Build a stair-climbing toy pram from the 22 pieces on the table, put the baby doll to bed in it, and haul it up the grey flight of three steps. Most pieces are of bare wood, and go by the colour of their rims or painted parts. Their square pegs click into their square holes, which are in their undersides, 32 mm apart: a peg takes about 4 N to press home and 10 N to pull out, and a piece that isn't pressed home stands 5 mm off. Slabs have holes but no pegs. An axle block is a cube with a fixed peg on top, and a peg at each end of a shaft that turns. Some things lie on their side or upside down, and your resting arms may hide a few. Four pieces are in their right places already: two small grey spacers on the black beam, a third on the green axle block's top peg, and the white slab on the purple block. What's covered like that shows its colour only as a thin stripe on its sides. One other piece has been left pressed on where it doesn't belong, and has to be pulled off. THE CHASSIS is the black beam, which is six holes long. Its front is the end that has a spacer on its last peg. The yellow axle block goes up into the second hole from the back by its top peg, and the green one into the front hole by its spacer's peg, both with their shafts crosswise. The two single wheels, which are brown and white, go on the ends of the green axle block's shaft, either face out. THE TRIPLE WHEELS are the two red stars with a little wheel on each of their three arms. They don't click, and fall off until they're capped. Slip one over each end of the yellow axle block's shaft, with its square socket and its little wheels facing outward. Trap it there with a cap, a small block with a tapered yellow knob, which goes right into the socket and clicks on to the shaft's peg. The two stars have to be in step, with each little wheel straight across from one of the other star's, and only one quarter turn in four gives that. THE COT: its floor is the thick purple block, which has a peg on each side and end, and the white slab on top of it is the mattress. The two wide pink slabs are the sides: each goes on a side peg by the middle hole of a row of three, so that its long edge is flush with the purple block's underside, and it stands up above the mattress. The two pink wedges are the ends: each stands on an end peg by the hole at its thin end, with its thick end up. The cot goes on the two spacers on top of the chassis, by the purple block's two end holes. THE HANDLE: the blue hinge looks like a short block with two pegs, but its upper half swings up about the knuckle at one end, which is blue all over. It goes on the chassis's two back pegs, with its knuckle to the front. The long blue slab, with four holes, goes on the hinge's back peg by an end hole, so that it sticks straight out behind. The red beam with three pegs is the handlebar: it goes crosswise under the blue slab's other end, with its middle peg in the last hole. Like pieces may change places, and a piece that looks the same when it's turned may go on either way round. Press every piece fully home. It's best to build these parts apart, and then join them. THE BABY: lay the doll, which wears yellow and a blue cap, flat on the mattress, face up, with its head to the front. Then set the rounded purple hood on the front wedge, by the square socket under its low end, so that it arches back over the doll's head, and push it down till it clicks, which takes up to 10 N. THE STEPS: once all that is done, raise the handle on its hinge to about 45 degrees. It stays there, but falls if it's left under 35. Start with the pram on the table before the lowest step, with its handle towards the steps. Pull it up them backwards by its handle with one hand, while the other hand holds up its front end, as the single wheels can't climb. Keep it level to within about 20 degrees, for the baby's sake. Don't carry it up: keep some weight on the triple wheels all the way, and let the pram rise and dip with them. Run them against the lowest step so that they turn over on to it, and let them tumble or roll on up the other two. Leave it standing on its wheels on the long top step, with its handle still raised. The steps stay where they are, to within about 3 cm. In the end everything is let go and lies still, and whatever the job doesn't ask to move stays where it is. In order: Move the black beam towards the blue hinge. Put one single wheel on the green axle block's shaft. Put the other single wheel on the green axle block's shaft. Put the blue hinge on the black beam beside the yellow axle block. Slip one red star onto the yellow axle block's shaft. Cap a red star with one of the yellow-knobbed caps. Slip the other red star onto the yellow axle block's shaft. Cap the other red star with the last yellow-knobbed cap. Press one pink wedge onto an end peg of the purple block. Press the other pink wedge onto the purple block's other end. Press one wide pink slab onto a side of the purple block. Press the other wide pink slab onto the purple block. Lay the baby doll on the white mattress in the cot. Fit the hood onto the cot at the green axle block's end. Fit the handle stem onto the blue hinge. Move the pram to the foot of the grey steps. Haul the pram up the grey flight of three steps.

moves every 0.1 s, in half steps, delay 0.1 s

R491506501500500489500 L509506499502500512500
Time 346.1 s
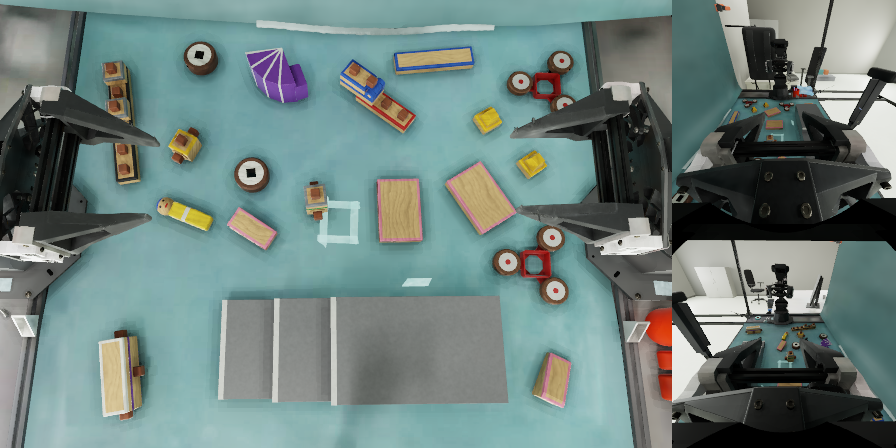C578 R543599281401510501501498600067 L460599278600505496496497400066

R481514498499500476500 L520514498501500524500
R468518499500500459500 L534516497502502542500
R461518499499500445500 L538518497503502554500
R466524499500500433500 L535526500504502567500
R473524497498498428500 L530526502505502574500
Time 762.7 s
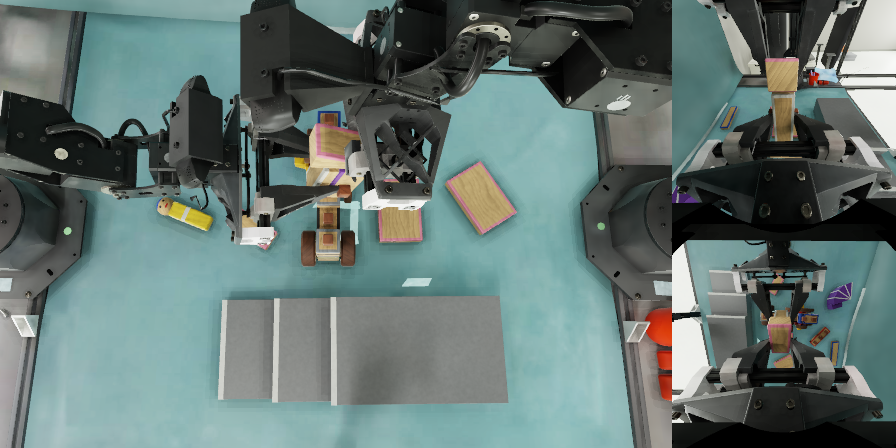C578 R507606287478597500493498600031 L503620287598522504504502400031

R500502500500502500490 L507488505
L506488507
L506490507
L506488507
L505488504
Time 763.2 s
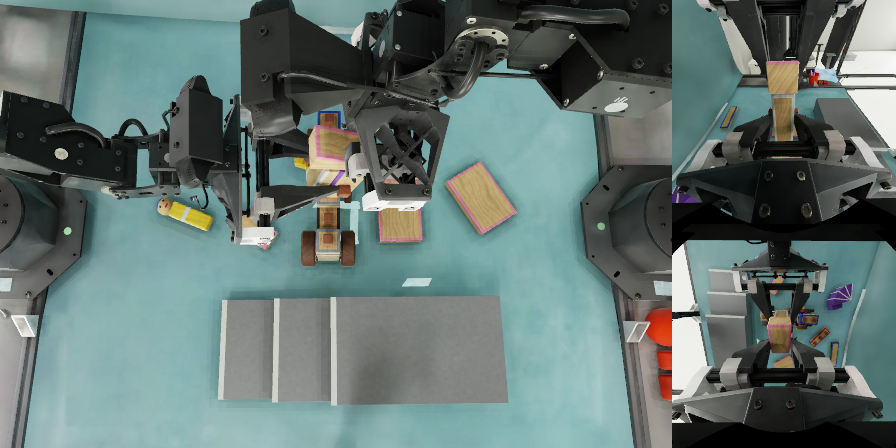C578 R507606287477597500493498600031 L503620287598522504504502400031

L507486505
L504488506
L507488505
L506488507
L507488505
L506488507
L507488505
L506488507
L505490504
L506488507
R500504500 L503492503501500498490
R500510500 L501498503
R501514498500500496490 L504490502
R503518499 L506480501499500493490
R503522499499500493490 L508468501500500489490
R503526499499500493490 L510462502499500487490
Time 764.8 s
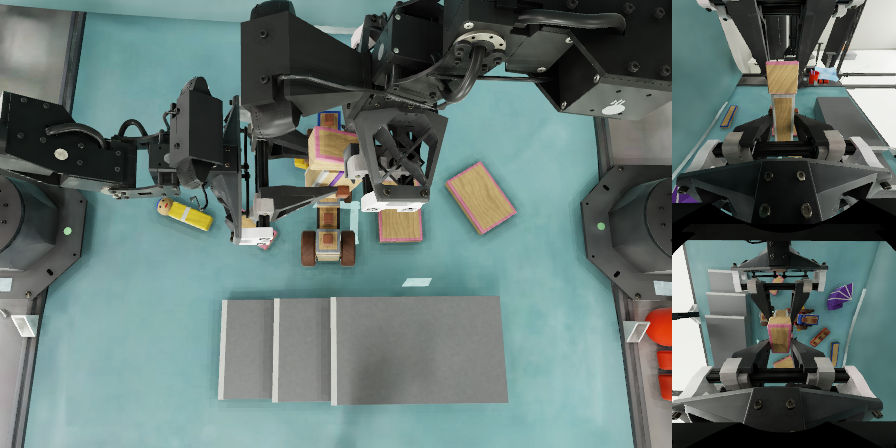C578 R507607287477597500493498600031 L502620287597522504504502400031

R503526499499500493490 L510466502498500488490
R502524501499500493490 L511464500500500489490
R503522499499500493490 L510466502500500489490
R503522499501500494490 L510466502500500489490
R502510501500500496490 L506482502501500494490
R502498501500500500490 L503496503500498500490
L503496503
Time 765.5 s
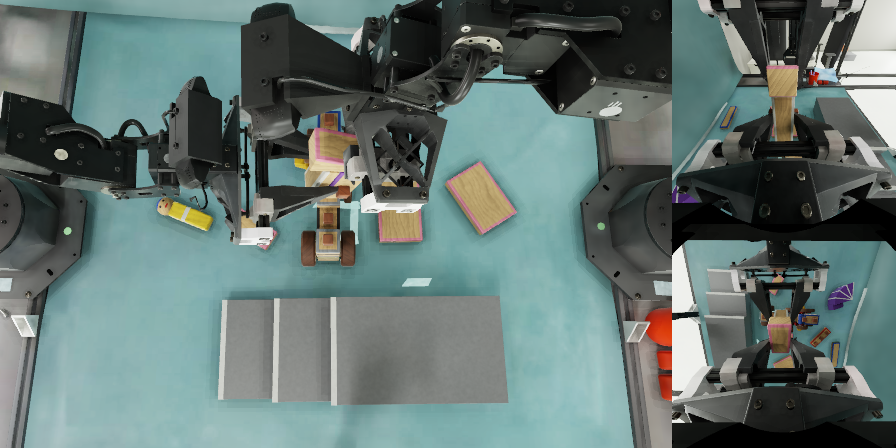C578 R507607287478597500493498600031 L502620287597522504503502400031

L504492502
L506492502
L504492500
L504490500
L504492500
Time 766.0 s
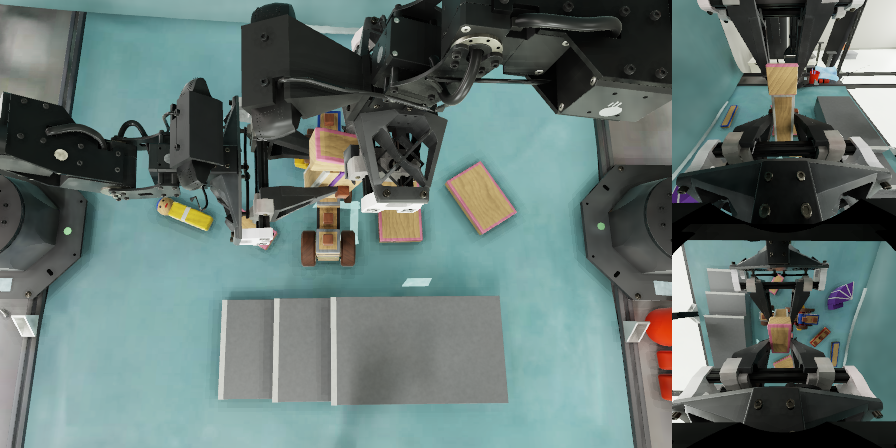C578 R507607287478598500493498600031 L502621287597523504504502400031

L506492502
L504492502
L506492502
L504492502
L504492502
L504492502
L504490502
L506492502
L504492500
L504490502
L504492502
R500504500 L504494502
R497508501 L501498498500500500490
R498518499500500496490 L507472499499502491490
R500526500501500494490 L513450499499502482490
R500536500499500491490 L516426498501500472490
R500544500500500489490 L520404500501500466490
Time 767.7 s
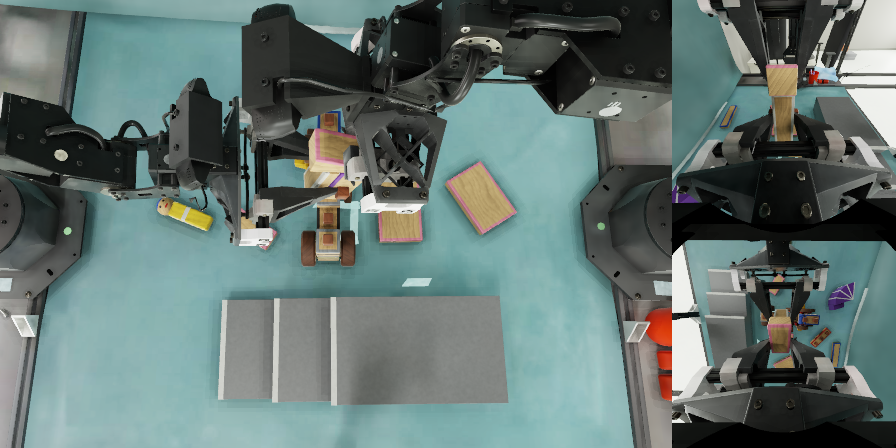C578 R507608287477597500493499600031 L502620286598521504503502400031

R502542501500500489490 L518414499502500470490
R500546500501500487490 L517420501500500474490
R498546499501500487490 L514422502501500477490
R499548502499500487490 L515424500501500477490
R498548499499500487490 L515424500501500477490
R499548502501500487490 L515426500501500477490
R497526501501500494490 L506472502501500494490
R497508501501500498490 L497520501500500511490
R497510503 L499514502499500508490
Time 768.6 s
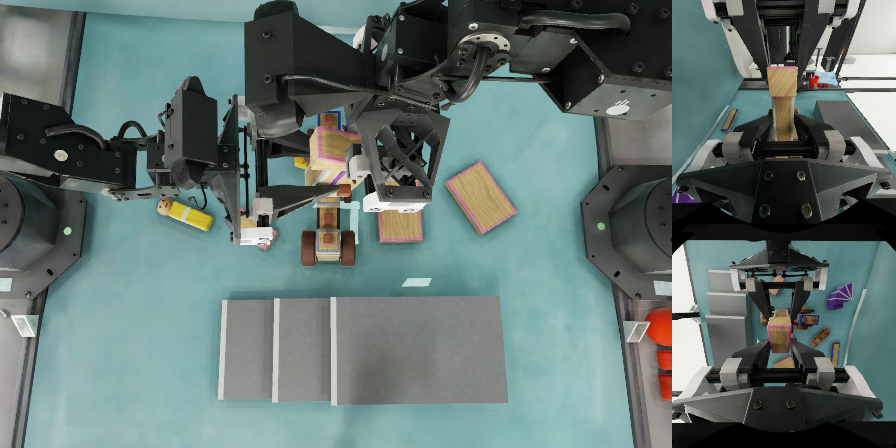C578 R507607287477597500493499600030 L502619287598520504504502400031

R497508503 L500506500
R497506501 L500506500
R497506503 L500506500
R497506501 L502504501
R497506501 L501504503
R497506501 L500506500
R497506503 L500506500
R497506501 L502506501
R497508501 L500506500
R497506501 L502504501
R497506503
R497506501 L502504501
R497508501 L500506500
R497508501501500498514 L502504501
R497506501501500498513
R497504501501500498511 L499504502
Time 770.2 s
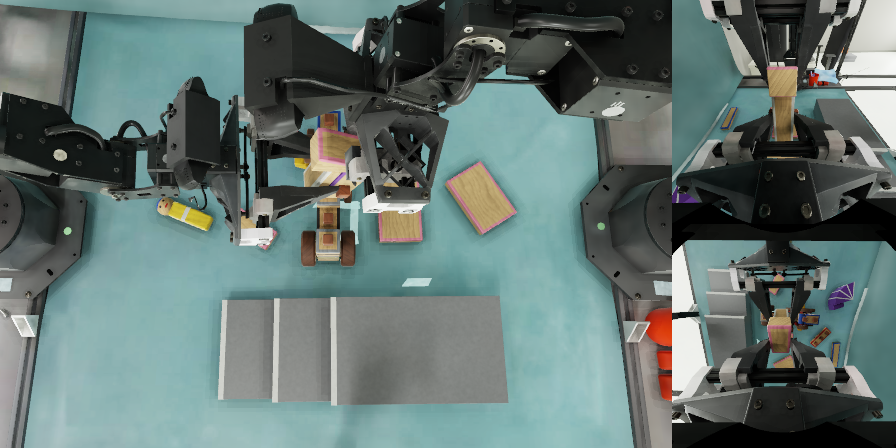C578 R507608287478598500493499600036 L502620286598522504504502400031

R495506502 L502496501
R493506501 L504494502
R492504503 L504492502
R493506501 L504492502
R492506503 L504490502
R491506501 L504492502
R491504501 L506490502
R491504501 L504492502
R493506501 L504492502
R492504499 L504492502
R493506501 L504492502
R493506501 L504490502
R491506501 L505492504
R491504501 L504492502
R491504501 L504492502
R493504501 L504490502
R493504501 L504492502
R494504499 L504492502
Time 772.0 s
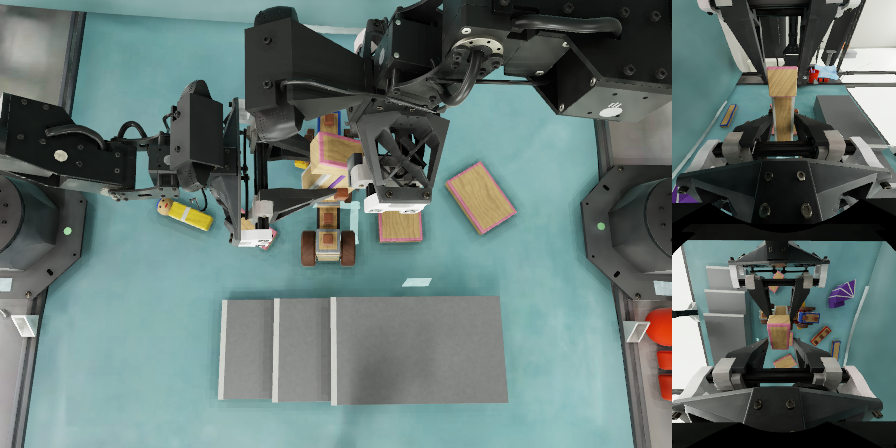C578 R508608287479598500493499600042 L502621286597523504503502400031

R494504499 L503492503
R493502501 L504492502
R494502499 L504492502
R494504499 L504492502
R494502499 L504492502
R494504499 L504490502
R493502501 L504490502
R494504499 L504492502
R493502501 L504490502
R496500500 L504492502
R494502499 L505492504
R494502499 L504490502
R494502499 L504492502
R495500502 L504492502
R497488501 L506492502
R500478500 L504492502
R510458498 L506492502
R517446492498504499500 L504490502
R534450471498516495500 L499490523507496499490
